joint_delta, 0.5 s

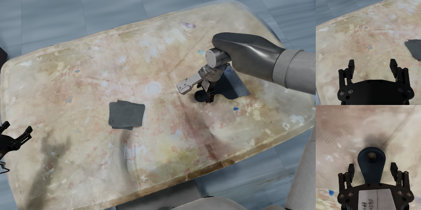R joints 100 46 -130 -80 27 16 56, 451 -310 33, 0 3 -100, 100 10 0, 70. L joints 21 49 -29 -111 -39 34 -41, 446 349 209, 79 -46 -41, -50 -86 0, 69. Camera 127 3 820, 38 -13 -91, -32 -95 0

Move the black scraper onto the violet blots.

R467466522480449584497460 L500500500500500500500501
